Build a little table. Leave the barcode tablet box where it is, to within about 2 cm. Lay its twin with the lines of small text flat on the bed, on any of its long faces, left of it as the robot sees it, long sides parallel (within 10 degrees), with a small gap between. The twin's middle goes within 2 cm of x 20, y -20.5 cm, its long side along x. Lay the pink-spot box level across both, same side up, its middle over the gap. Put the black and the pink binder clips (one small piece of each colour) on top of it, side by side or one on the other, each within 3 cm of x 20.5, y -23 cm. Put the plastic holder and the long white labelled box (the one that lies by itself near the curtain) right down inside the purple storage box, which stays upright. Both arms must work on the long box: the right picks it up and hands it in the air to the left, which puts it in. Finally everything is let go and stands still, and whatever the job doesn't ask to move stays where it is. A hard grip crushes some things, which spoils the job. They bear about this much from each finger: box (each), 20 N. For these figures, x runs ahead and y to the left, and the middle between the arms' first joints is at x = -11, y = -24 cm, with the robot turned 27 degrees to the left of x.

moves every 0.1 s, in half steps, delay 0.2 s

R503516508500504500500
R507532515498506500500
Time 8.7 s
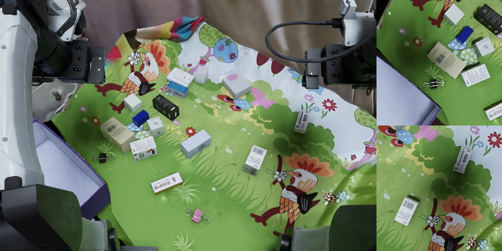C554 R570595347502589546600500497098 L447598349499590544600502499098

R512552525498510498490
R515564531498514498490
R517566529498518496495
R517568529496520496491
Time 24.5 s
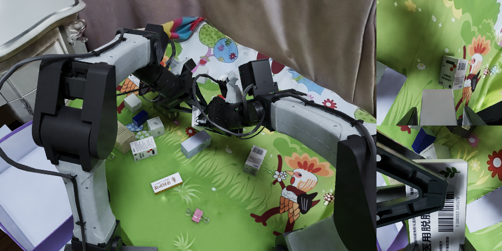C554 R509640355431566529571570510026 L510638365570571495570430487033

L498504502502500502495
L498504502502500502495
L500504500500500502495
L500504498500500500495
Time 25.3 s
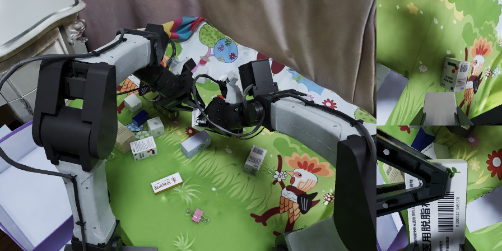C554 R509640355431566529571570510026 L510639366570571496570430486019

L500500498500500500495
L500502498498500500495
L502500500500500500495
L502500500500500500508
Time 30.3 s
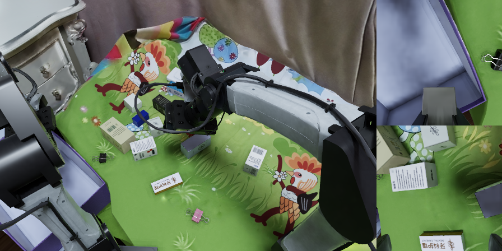C554 R494639349459589521590536524071 L415648339507600500592493539017

R454498504503494486506 L449564469485494509500
R446502505504492484500 L445580465485494507500
R456500506503494488500 L461562465486498505500
R458502506505496487507 L471564471488500503500
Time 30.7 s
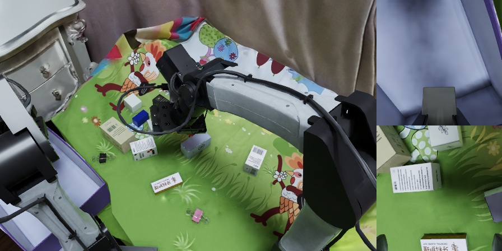C554 R488640349467592520592527527076 L407657336501600498590500544017

R452502504505494486507 L476572478490502503500
R444504503504492484500 L478590476488502499500
R454504504503494488500 L485572471488502497500
R458508506503496488506 L490572475488502499500
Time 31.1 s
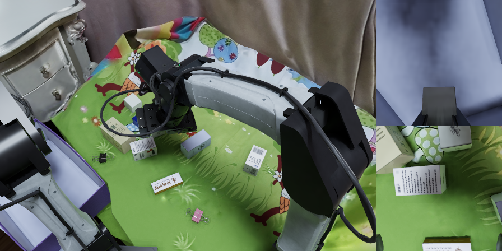C554 R484641349474595520593519530083 L403666336499600497590502544017

R460510506503496486506 L490574481492502501500
R456512504505494486500 L494584478490502499500
R460512502505494487500 L500574474488500497500
R466514503503496492500 L498560476486500495500
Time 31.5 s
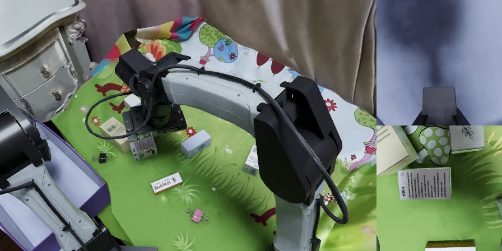C554 R478643349484597519594509534088 L402679335499600497590502544017

R468516505504496496500 L496550478485500493500
R472518505502498496500 L492546483485500493500
R472516503 L485538489488500497500
R472512501 L480526496492500501500
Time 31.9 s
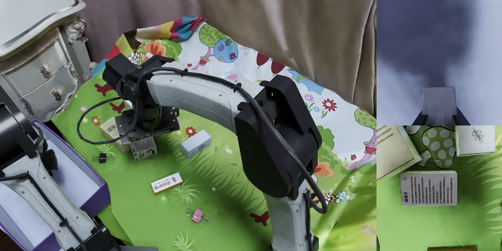C554 R476646349488597520593504536088 L404688332505599491590500544017

R474510500 L481526494492500501500
R474512502 L483528492492500499500
R474514502 L485532489490500499500
R476516502 L487532487490500497500
